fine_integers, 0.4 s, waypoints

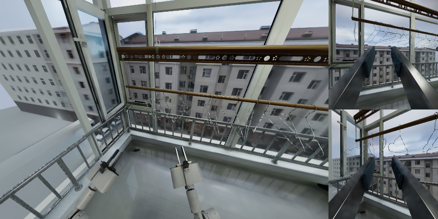R 495 -97 -6, 89 20 41, 21 -98 0, 30. L 491 275 -33, 78 -48 41, -52 -85 1, 29. Base. Camera 49 -1 508, 88 0 -47, 0 -100 0
49457,-9656,-601,-16042,-1776,-24840,3009,49103,27461,-3342,14368,-4000,22219,2921,0,0,0

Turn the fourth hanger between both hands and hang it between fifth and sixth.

49443,-9648,-594,-16041,-1775,-24839,2879,49122,27472,-3316,14363,-3998,22246,2853,167,-1919,278
